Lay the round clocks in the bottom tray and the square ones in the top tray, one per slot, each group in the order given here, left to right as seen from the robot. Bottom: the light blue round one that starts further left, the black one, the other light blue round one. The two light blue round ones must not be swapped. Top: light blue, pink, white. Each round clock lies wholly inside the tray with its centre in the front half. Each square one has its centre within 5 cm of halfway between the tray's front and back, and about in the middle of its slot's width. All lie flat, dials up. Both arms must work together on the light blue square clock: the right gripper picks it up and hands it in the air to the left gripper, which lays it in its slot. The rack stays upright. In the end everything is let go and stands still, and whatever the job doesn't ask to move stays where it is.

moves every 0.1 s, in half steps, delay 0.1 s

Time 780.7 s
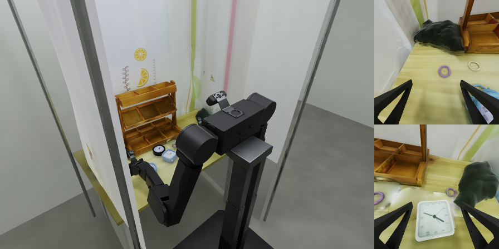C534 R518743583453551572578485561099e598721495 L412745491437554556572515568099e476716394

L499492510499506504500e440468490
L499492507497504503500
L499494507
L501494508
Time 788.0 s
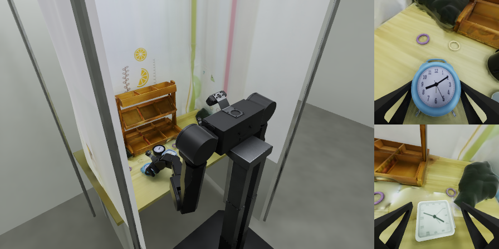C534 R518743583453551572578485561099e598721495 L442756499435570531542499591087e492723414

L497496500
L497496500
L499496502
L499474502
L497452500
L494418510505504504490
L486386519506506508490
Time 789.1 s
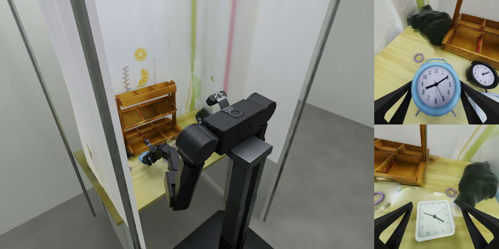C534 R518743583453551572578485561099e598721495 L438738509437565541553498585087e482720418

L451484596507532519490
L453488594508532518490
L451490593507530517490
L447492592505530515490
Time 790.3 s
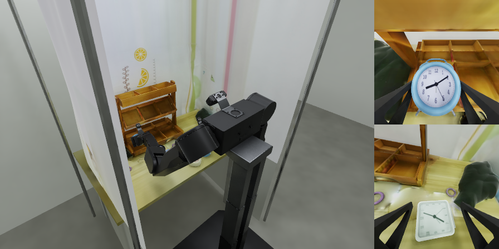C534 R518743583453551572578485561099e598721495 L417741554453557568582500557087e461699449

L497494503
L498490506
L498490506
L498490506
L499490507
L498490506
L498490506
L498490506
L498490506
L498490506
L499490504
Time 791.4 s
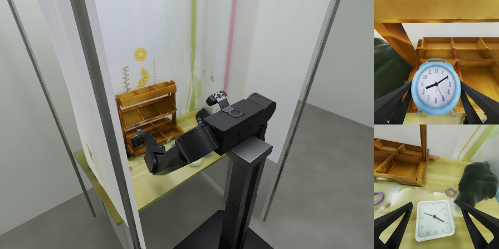C534 R518743583453551572578485561099e598721495 L416742554453557567582500557087e460698450

L500494503
hold
hold
L503512505498498499490
L505524510
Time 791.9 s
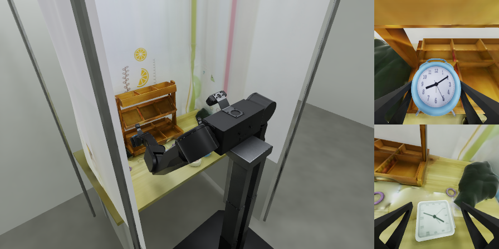C534 R518743583453551572578485561099e598721495 L416741554453557567582500557087e460698450

L508534509494498495490
L503538503490498494490
L497536497488498492490
L494532498488498492490
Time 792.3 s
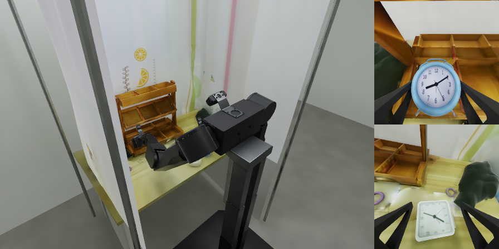C534 R518743583453551572578485561099e598721495 L417746556453560565581501558087e461696454

L497530500491498492490
L500530500491500492490
L500532497490500494490
L495530493491498495490
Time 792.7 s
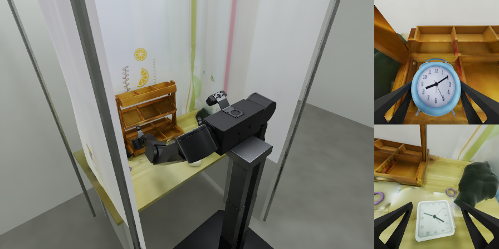C534 R518743583453551572578485561099e598721495 L417750557456566561582501558087e461691459

L497522495494498495490
L500514494
L498506496
L500506494
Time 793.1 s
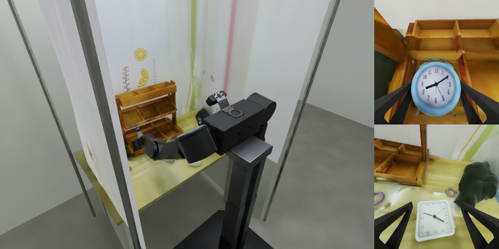C534 R518743583453551572578485561099e598721496 L416753557457569559582501558087e461688463

L500506494
L498506496
L500506494
L500506494
L500506497
L500508494
L500506494
L500506494
L501506496
Re519492521 L500506494
Re536482544 L501506496
Re547474562 L500508494
R505500504e544470565 L501508496
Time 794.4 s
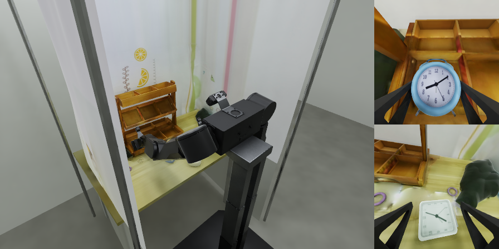C534 R518743582453551572579487560099e600720499 L416753557457569559582501558087e461688463

R497496503e535468567 L500506494
R495492503e527466566 L501506496
R496492505e523462568 L501506496
R496492505e520460568 L500508494
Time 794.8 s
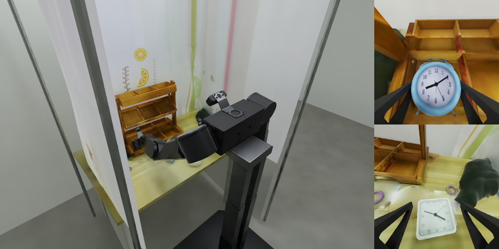C534 R519745582454552572579487560099e608713512 L416753557457569559582501558087e461688463

R495490503504496498500e515456568 L501506496
R495488503e510458564 L500506494
R494488500504494498500 L501506496
R496490502 L500508494
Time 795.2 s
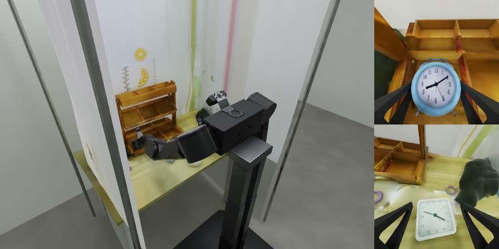C534 R519745583454552572579486560099e611706523 L416753557457569559582501558087e461688463

R497494500 L500508494
R499494502 L500508494
R499494502 L501506496
R499494502 L501506496
R499494502 L501506496
R500494503 L500506497
R499496502 L500506497
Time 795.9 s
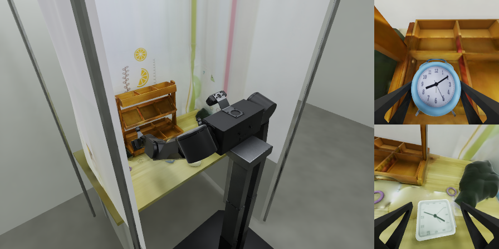C534 R518744583453552572578485561099e611705525 L416753557457569559581501558087e461688463

L501506496
L501506496
L501506496
L500506497
L500506497
R485500487497500500500 L501508496500498500514
R468500472494498500500 L501508496500498500511
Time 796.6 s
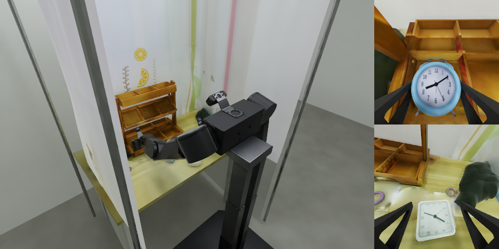C534 R518743583454552572578485561099e610705525 L416753557457569559581501558088e461688463

R435496446493494502500 L503506497498500499509
R410494427489492504500 L505506497
R392494411486490507500 L508486491503500503500
R396490415489492504500 L510468485508500507500
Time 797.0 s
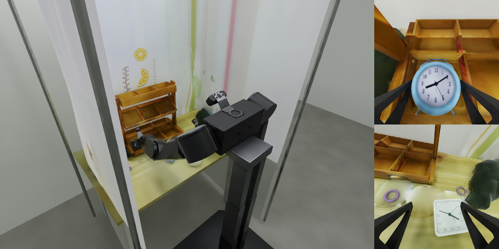C534 R508743574453557567576488564099e604707524 L416753557457569558581501559097e461689461

R400492416487492502500 L526452467513502509500
R399492415487490502500 L534450445512502508500
R400494416489492501500 L536444431513504509500
R402498418489492501500 L531442421511504509500
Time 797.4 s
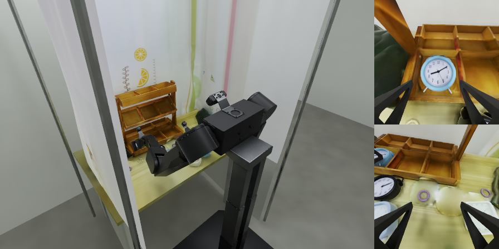C534 R493742561449561561573492568099e592711522 L419747550455566560580500560097e462700449

R402504418487492500500 L483448422509502508500
R408506420487494497500 L443458425508498507500
R409504424488494495500 L415470427502494504500
R411502426490494496500 L411474431500494503500e455482445
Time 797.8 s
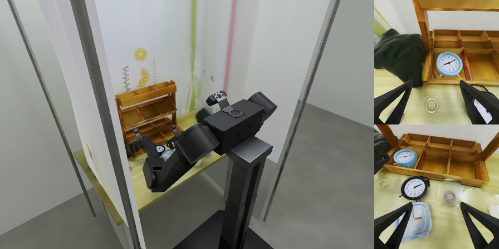C534 R473740544446566552569498572099e574713518 L415738534452561563580500560097e460706430

R424516453493496496500 L434488445
R439534476494498498500 L449486461500496503500
R462546501 L476488485
R474550509497502495500 L493490496
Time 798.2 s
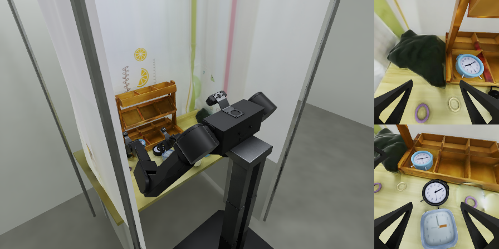C534 R460741537445568549566500575099e561712514 L403736524450562561577500563097e454704423

R486534507495502496500 L500492500
R492516501495502496500 L497492500
R494506492 L497492500
R492504493 L498492499
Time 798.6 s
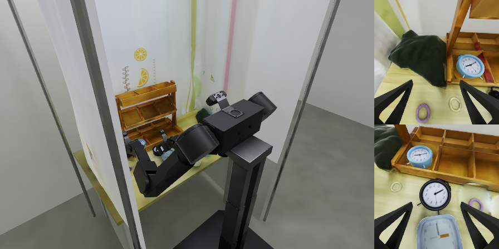C534 R458746539446569549567499574099e559711514 L403736524450562561577500563097e454704422

R492506491 L498492499
R494506492 L497492500
R492506491 L497494500
R492506491 L498494499
R492506491 L498494499
R492504491 L498494499
R492504491 L498494499
R495502493 L497494500
R495504496 L497496497
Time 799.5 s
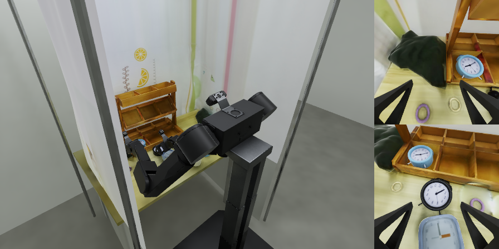C534 R458746538446569548567500574099e558711513 L403736524450561561577500563097e454704422

R495504496 L497498497
R497504497 L497498497
R495502496 L497498497
R495502496 L497498497
R495502496
R495502496
R495502496
R497502497
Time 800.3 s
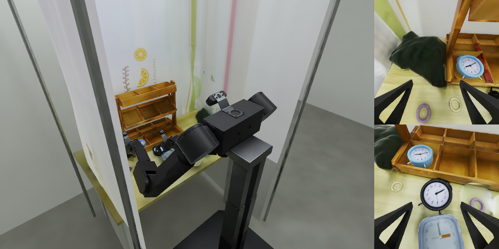C534 R457746538447569548567500574099e558711513 L403735524450561561577500563097e453704422

hold
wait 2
R495510506
R488516514
R484524515
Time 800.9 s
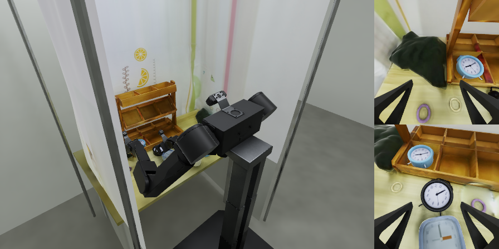C534 R456747539446569548567500574099e557711513 L403735524450561561577500563097e453704422

R484526518
R485532514
R487534515
R488532514e480486511
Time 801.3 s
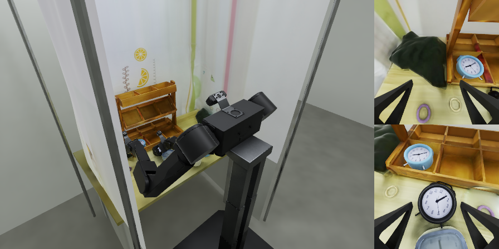C534 R453751542446569548567500574099e553709513 L403735524450561561577500563097e453704422

R488530514e480484514
R492516509
R500512500
R499508492500496500471
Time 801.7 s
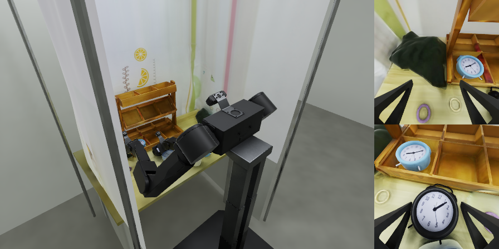C534 R451755545447569549568500573099e550707515 L403735524450561561577500563097e453704422

R499506492499496502471
R502506494498500499483
R504506495498500499483
R501504496498500499483
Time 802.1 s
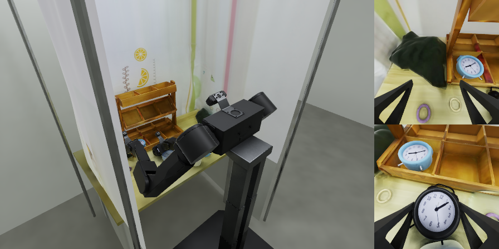C534 R450755545446569548567501574088e550707515 L403735524450561561577500563097e453704422

R504506495
R502506494
R502506494
R501504496
R502484494
R502462494
R498428499503496503490
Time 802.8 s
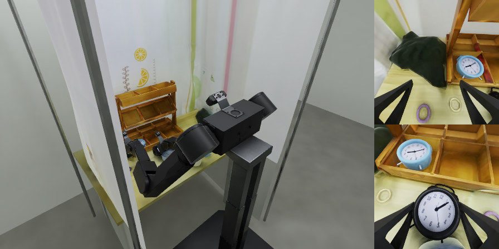C534 R451755545447571547567501574088e550707515 L403735524450561561577500563097e453704422

R496400507508494507490
R500408537515492510490
R499424552521488513490
R506456563524486513490
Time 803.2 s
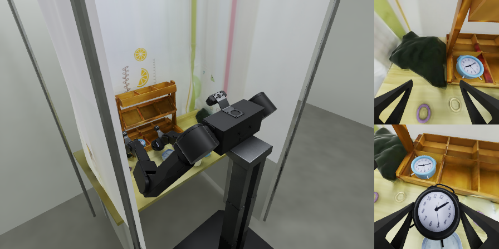C534 R449740544444569546564501577088e552705520 L403735524450561561577500563097e453704422

R510472567525484514490
R510482577522486511490
R502486586521488510490
R488500596513494503490
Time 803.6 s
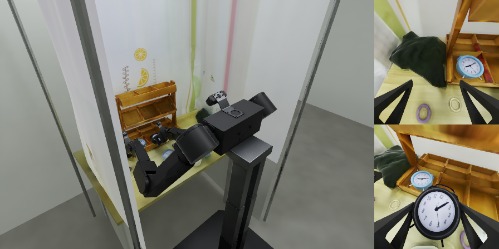C534 R448735553432556547555496584088e557703526 L403735524450561561577500563097e453704422

R480516602
R483528586498504493490
R484534558492504491490
R486534525491502492490
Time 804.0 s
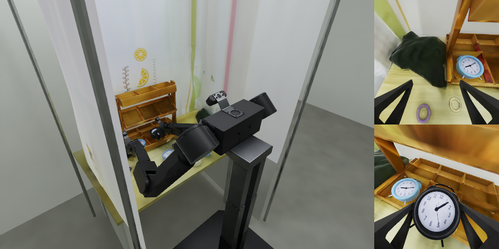C534 R444737570430554547552492585088e551695532 L403735524450561561577500563097e453704422

R491530516491502492490
R498514514495502496490
R501502511
R499494504
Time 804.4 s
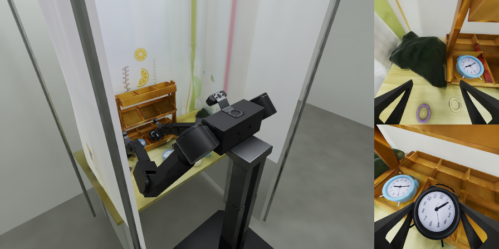C534 R442742573433559545552494585088e546692532 L403735524450561561577500563097e453704422

R496492502
R497494503
R496492502
R497494503
R497494503
R497494503
R497492503
R497492503
R496494502
R496494502
R496500505497500500490
R495508506496500499490
R495512509494502498490
R498516506493502496490
